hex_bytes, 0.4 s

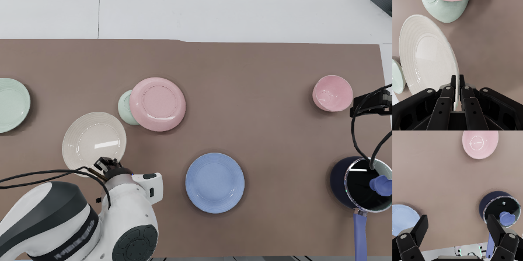R 384 427 105, 4 100 2, 99 -3 -15, 88. L -222 628 6, -41 83 37, 64 56 -53, 8. Camera 755, 2 99 17, 100 -2 0

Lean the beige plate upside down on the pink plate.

8008008008008008000007FC80881280A7F17F9FFF
